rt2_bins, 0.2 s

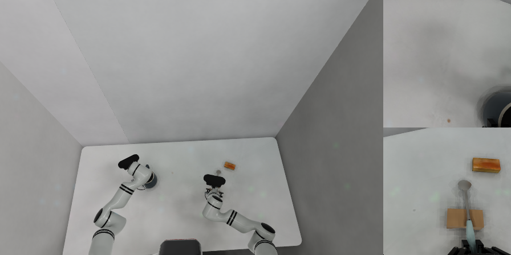R 371 -145 38, 40 -11 -91, -26 -97 0, 12. L 412 244 74, 10 16 -98, 54 -84 -8, 8. Camera 52 -28 1303, 49 1 -87, 1 -100 0

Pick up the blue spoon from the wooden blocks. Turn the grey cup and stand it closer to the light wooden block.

0 128 128 128 128 128 128 255 127 129 128 128 128 128 255
